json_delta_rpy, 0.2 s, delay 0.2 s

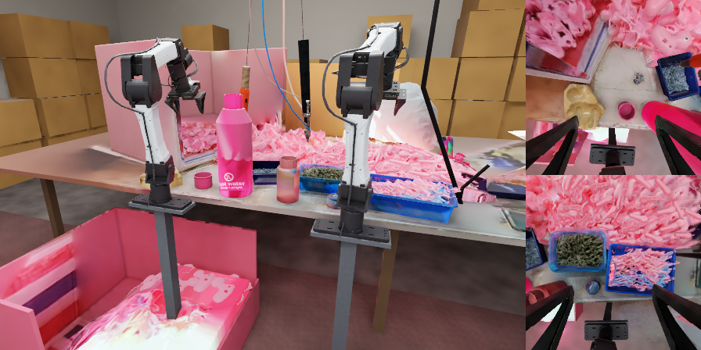R 274 -351 320, 47 1 -88, -1 -100 -2, 98. L 269 341 291, 38 -1 -92, 12 -99 6, 98. Camera -813 -326 447, 90 30 -32, 32 -95 0

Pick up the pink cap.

{"left": {"position": {"x": -4.1, "y": -7.6, "z": -18.7}, "rotation": {"roll": -1.9, "pitch": 2.8, "yaw": 7.5}}}
